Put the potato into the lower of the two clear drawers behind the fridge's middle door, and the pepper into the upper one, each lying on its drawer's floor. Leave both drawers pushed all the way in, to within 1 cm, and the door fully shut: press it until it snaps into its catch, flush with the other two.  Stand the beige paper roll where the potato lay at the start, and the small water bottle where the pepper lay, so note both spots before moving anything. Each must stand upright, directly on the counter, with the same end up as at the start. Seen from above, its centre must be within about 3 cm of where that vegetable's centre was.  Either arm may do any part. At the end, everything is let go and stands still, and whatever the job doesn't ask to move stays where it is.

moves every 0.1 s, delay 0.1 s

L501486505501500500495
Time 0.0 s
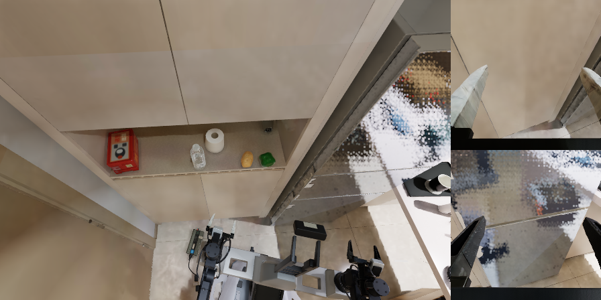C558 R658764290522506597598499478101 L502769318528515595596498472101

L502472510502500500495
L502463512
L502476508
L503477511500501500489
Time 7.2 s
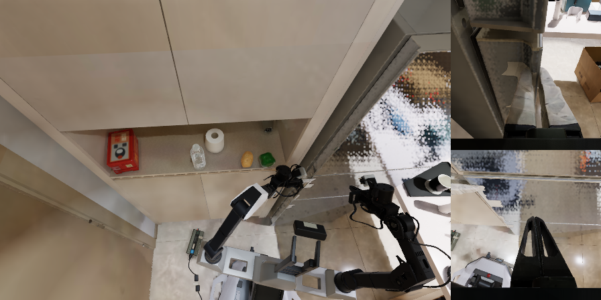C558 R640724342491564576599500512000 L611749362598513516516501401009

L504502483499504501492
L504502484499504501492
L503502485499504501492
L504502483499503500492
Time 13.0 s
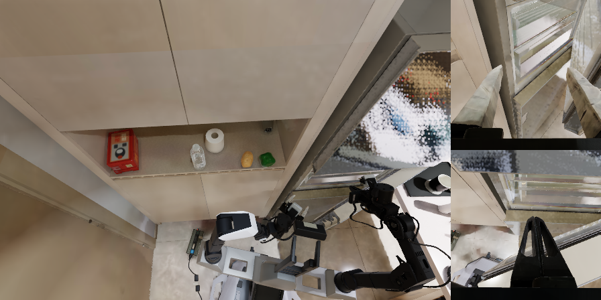C558 R640724342491564576599500512000 L587743333565515575576500435071

R498514512497499499500 L474495528499486501511
R497519516496500499500 L474494528499484501507
R497519516496501500500 L475492528499483500500
R498519515496501500500 L476490529499483500510
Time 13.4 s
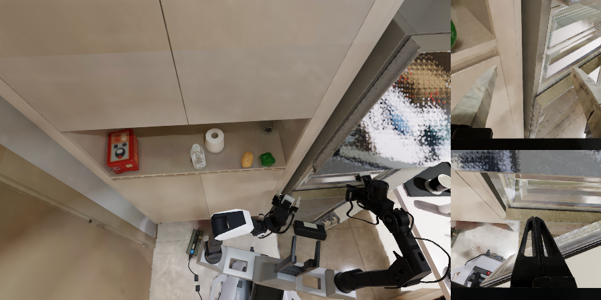C558 R639730347491568573599499513000 L577741344547517587588500452082

R498519515496500499500 L477490529499482500510
R499520513496500499500 L477490530499481500506
R499522511 L478490529499482500500
R500514506 L486493518500489500500
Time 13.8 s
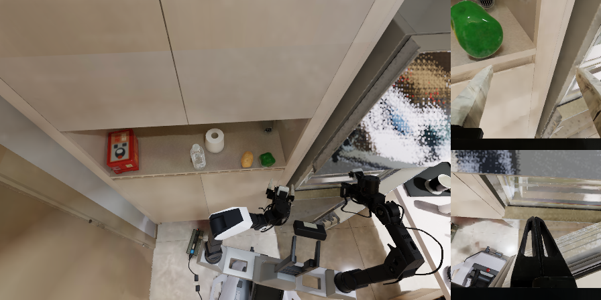C558 R638737352492571570599499513000 L567737355524519595597499476091

R501514503 L488494516500490500510
R501513504499501500500 L487497517499489501510
R501515503 L486496519499489501506
R501509502 L492497512499493501500
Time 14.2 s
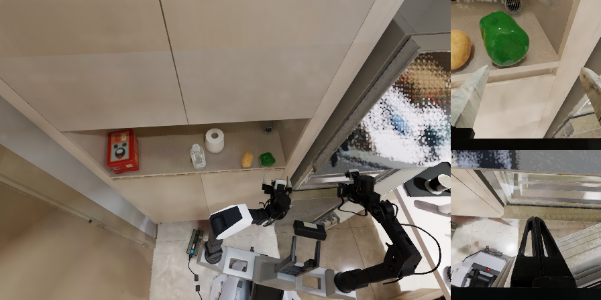C558 R637741353492572569599499512000 L563736360512519597599499488100

R501508501 L493497509500494500500
R501507501 L493498509500494500500
R501507501 L493498510499494500500
R501506501 L494498508499495501500
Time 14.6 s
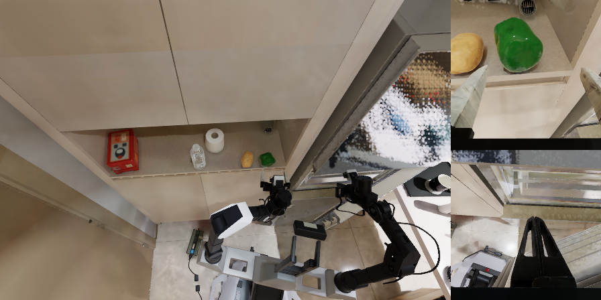C558 R637745353492572569599499512000 L560735364503520598600499497100

R501505501 L495497507500495501500
R501505501 L495498507500496500500
R502505501 L495499507500496500500
R502505501 L495499507500496500500
